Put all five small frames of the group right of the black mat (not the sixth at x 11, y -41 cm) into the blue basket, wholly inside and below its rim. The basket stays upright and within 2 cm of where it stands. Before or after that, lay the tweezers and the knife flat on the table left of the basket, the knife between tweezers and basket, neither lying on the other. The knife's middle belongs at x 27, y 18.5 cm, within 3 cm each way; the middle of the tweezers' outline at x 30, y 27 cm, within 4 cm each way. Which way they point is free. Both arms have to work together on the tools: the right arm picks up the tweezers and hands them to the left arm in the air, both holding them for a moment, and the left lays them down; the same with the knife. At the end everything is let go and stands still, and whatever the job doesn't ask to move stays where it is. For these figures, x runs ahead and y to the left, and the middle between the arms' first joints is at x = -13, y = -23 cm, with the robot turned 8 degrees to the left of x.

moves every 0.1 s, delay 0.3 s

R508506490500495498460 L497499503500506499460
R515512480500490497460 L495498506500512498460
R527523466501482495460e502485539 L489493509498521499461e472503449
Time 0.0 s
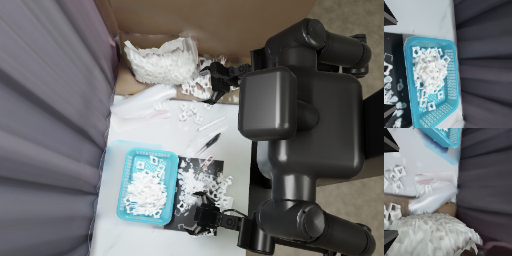C576 R500804363418557495495501600107e627742365 L489807249422559520525500597106e610744224

R536529457502477493464e498486546 L486492512498528498480e460504440
R541532453503475492476 L484492511496531499492
R539531452503475492487 L483492510496529499500
R535533452503476493500 L484493510496529499500
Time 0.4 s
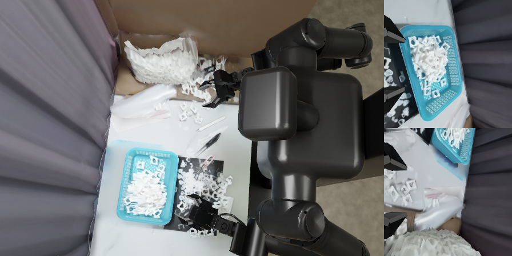C576 R508810354423561481477500597060e627739373 L487807254431562538546498589065e603745212

R529533452503478494500 L482492510496529500500
R515528463502485496500 L483492511496529499500
R501522474501491499500 L483492511496530500500
R495515485501496500500 L484493508496523501500
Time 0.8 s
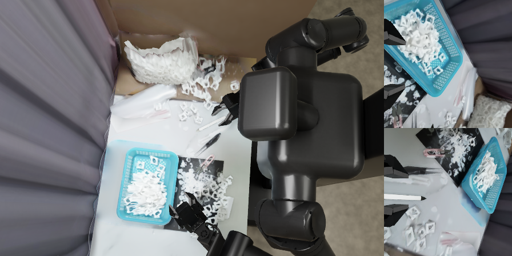C576 R523823335440570461445500583042e623739385 L483804259455566561580499561061e583746194

R494510490 L486495504497515501500
R495504495 L493496503499508501500
R498502498 L495499500
hold
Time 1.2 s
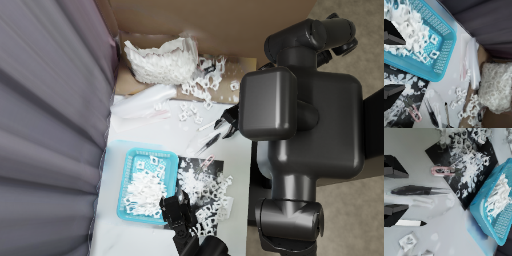C576 R525832325447572456436500576042e618745385 L478802263481569570596499528061e562744184

hold
hold
hold
hold
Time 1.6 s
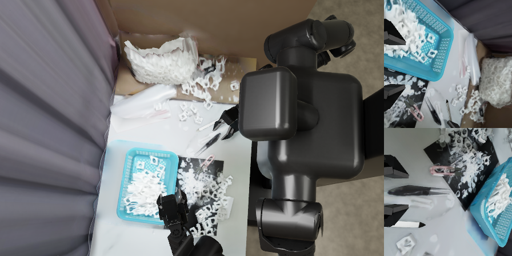C576 R524833325447572456436500577042e617747384 L477801264483569570597500524061e558743184

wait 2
R495506496
R491512492
R491511492
R493508495
R495507496
R495507496
R497504497
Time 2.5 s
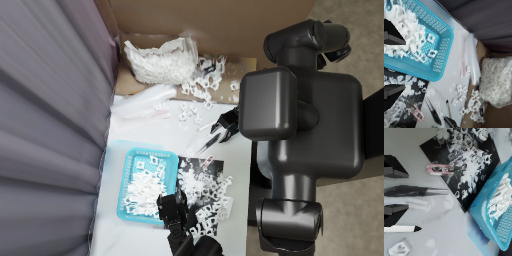C576 R521836322447572456436500576042e614750382 L477801264483569570597500524061e558743184

R498501499
hold
hold
hold
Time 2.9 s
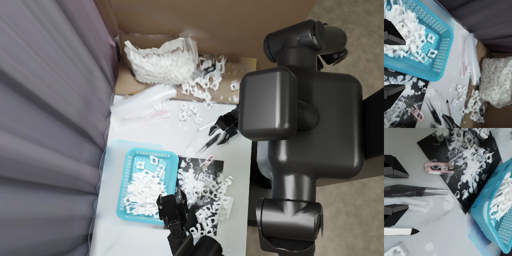C576 R520838321447572456436500576042e613752381 L477801264483569570597500524061e558743184

hold
R500500500500501500460 L496503502500507500491
R499500500500501500460 L492507505500514500491
R500500500500500500471 L483511510499522501493
R500501500500500500477 L479514516500529501500
R498488499500500500477 L478515525501532502500
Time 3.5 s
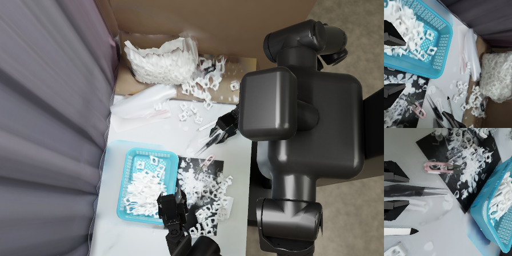C576 R519838321446572456436500577026e613752380 L477803265489569571599499516057e554744185

R495475497500500500477 L482516532501531502500
R481460488500496500490 L492512535501523501500
R470454481500493499490 L500509534501515501500
R452459472500489502490 L505507526501509501500
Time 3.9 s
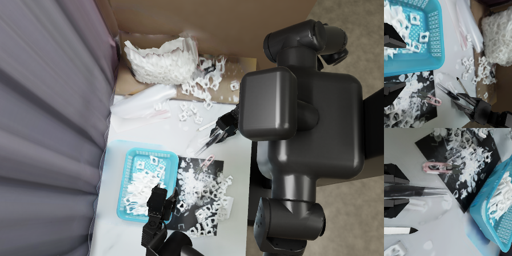C576 R519836320447572456436500577023e612753380 L473810271520570569596499473053e536750193

R445471466500487502490 L506504518501505500500
R440476465500486502490 L503501509
R439478465501485502490 L501500504
R447481471502487502490
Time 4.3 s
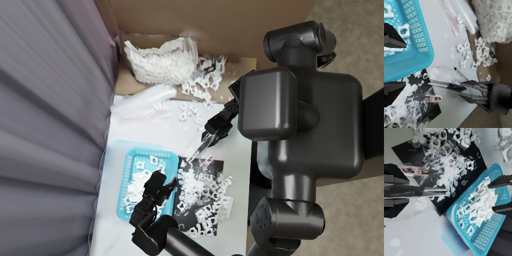C576 R508822312455575451427501568023e601759380 L473814282533570564589500454053e526755203

R454482475501489502490
R468488482500492501490
R476491487500495502490
R489496493
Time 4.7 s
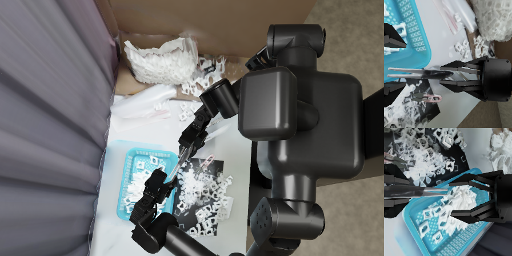C576 R488816300466576444415501553023e573770377 L474815283534570563588500453053e526756205

R496498497
hold
hold
R500499499
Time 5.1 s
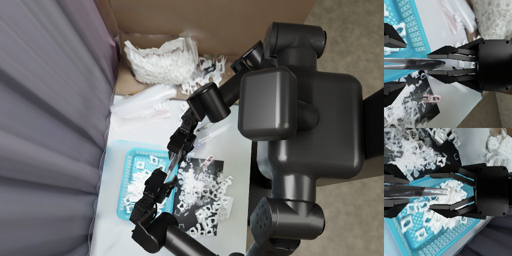C576 R480813296468575442412500548023e562770375 L474815283534569563588500453053e526756205

R500499499
R500499499
hold
L499503500500500500478
L498505499500500500478
L499503499500500500460
L499501500500500500463
L499500501500500500476
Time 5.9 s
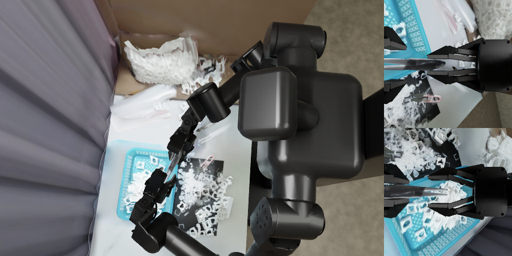C576 R480813295469575442412500547023e561770375 L474815283534569563588500453041e525756205

L500500500500500500482
L500500500500500500482
L500500500500500500482
hold
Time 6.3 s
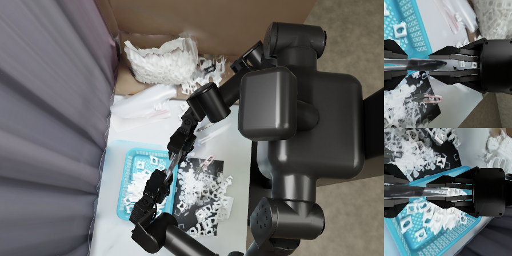C576 R480813295469575442412500547023e562770375 L474816283534569563588500453018e525756205

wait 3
R500500500500500500526
R501499501500500500526
R505494512501503499500 L493497488500496500490
R510490524502507499487 L486495476500492500490
R526499538503512498483 L479496458499481500490
R542511547504517497488 L476498448499472500490
R553520549505518494500 L479502444498469500490
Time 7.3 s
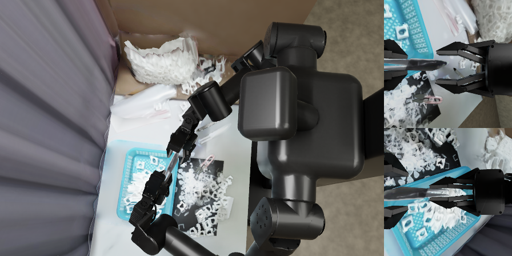C576 R481811298467575443413500550044e565770376 L472815281532569565590500456018e527755203

R555523548505517493500 L482504447498468499490
R554524548504517494500 L484504449498468498490
R555526548504517494500 L484504449498468499490
R557529547504517493500 L484503450498468499490
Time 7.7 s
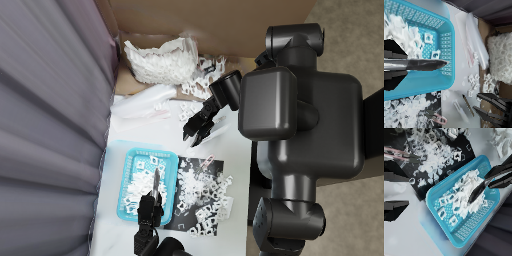C576 R496813315458579456427499568030e587766379 L460814262503570572600501495018e536751193

R556529546503517493500 L484503450499468498490
R546530538503514493500 L483503451499469499490
R536530530503511494500 L482503452499468499490
R517522515502506497500 L482502453500468499490
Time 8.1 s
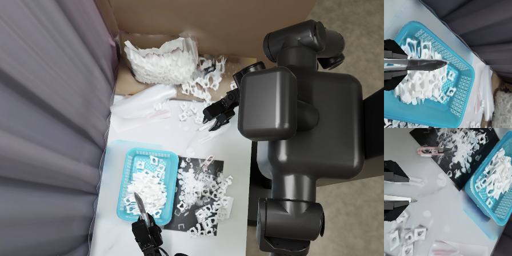C576 R515822333453583470445499583030e612753377 L451815241470571563591501542018e547748188

R506518506501502497500e497502503 L481500454501468499490
R499509502e494504508 L480509455500468499490
R500504503 L477517458500469499490
R502502502 L481531473501478499490
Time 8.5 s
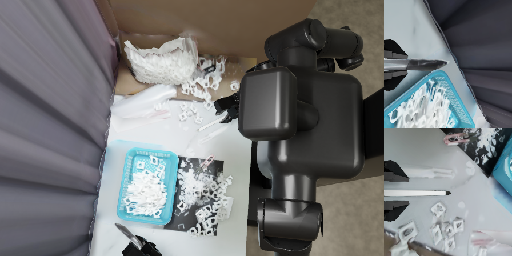C576 R526831342455586478456500590030e622745373 L443816220446573541561501579018e553752191

R502502502 L484540486501486499490
R502502502 L490541495501492498490
R502502502 L492534501501496499490
R501502502 L494523501
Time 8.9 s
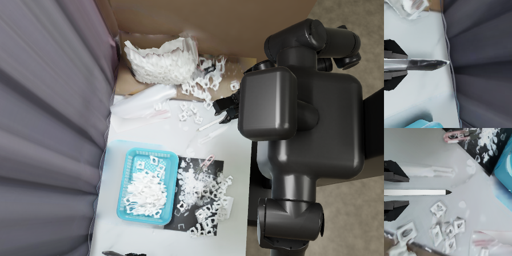C576 R525833342455586478456500590030e621746375 L435826204435574518528501596018e551760201

R501501501 L496517501500498499490
Re498499507 L497507500500499499522
Re498499508 L498500501500500500522
L499498500500500500519
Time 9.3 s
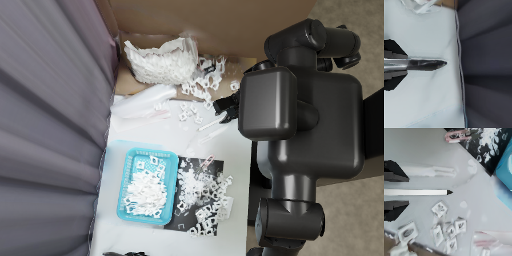C576 R525833342455587478456500590030e621746375 L433839204436575514522500598018e545763206

L500499500500500500506
hold
hold
hold
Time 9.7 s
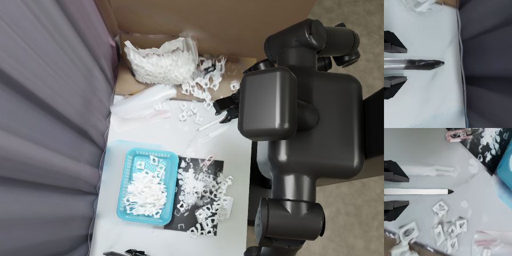C576 R526833343455587478456500590030e620746376 L432840204436576514521500598037e544763207

hold
hold
hold
R495508498 L503486499
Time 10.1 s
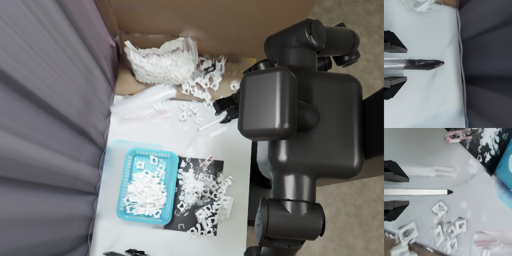C576 R526833342455587478456500590030e620747377 L432840204436576514521500598038e544763207

R491516496 L505471499
R491515497 L507449498
R494511497 L511436500500502501500
R497506498 L511446503499505502500
R499502499 L512465506499506501500
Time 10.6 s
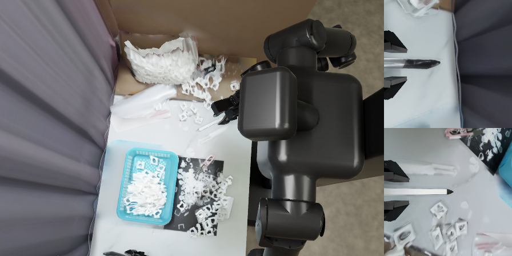C576 R524837342455587478456500590030e618749376 L433831204436576514521499598038e547762205

Re498500505 L509486505500503499500
Re499500505 L503496501
hold
hold
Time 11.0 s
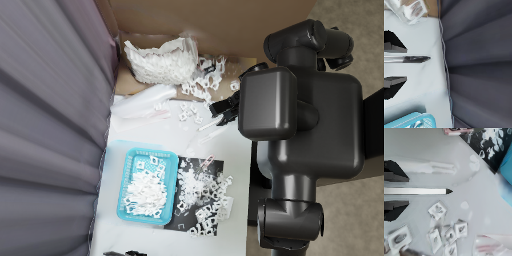C576 R522839341455587478456500590030e617750376 L437812206436575517526500596038e553759199

hold
hold
hold
R500500500500500500469 L505499511500507500500
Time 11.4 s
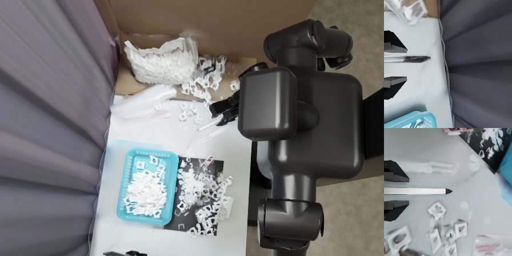C576 R522839341455587478456500590030e616750377 L438812206436575517527500596038e553758198

R499500500500500500469 L509499522500514500500
R499500500500499500482 L515499535499523500500
R500500500500499500488 L520499545499530499500
R497486498500500500488 L523499549499532499500
R494472495500499500488 L523499549498532499500
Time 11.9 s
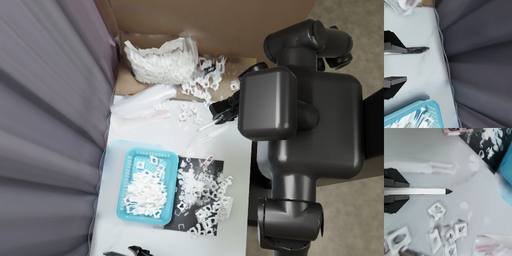C576 R522839341455587478456500590012e616751377 L440811213439575527540500592038e554756195

R478459482499493502490 L523499549498532499500
R466454471499487503490 L520497549499532500500
R450461460498481505490 L519496549499532501500
R444474454498478505490 L518496548499531501500
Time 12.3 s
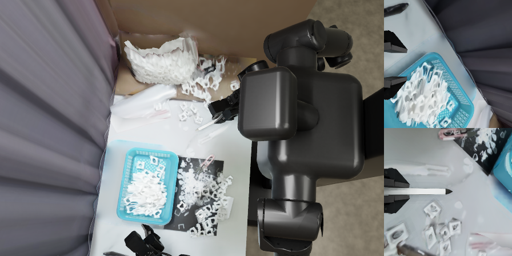C576 R521832339457587477454500589012e613752378 L449810234458576551577499564038e552748187

R441480454498476505490 L518496549499531500500
R441480454498476505490 L517495549499532500500
R448483463499480505490 L516495552500532501500
R456485469499483504490 L516495553501531502500
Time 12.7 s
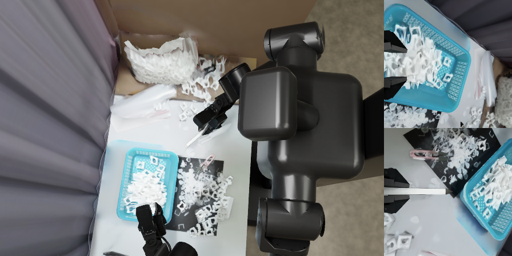C576 R504820323463585463432502573012e591763383 L459810255486576563597499522038e542745186

R469489477499488503490 L518499553501527501500
R476491484499492503490 L518503552500524501500
R489496491499496501490 L516506543500518501500
R495498498 L513506534501512501500
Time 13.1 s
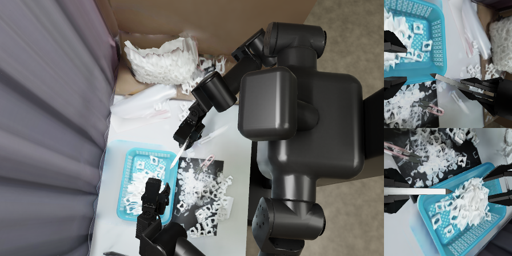C576 R487815308471583452415501552012e562767385 L468809275515577562597499477038e531749194

L509506522500507500500
L507505515500504500500
L502502507
L501501502
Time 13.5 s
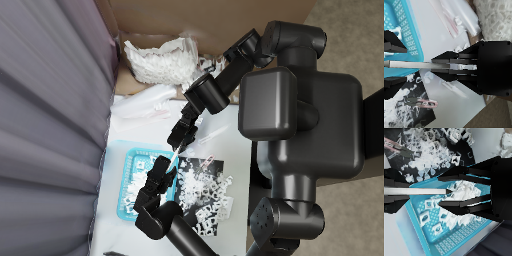C576 R482813305472582450412500548012e555767385 L475812291529577557589500455038e524754203

hold
hold
L499501499500500500485
L499502498500500500485
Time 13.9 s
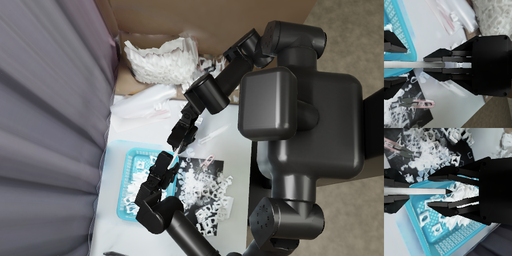C576 R482813305473582449412500547012e555767385 L477812293530577557588500453038e523755205

L499502498500500500465
L499501499500500500472
L500500500500500500485
L500500499500500500488
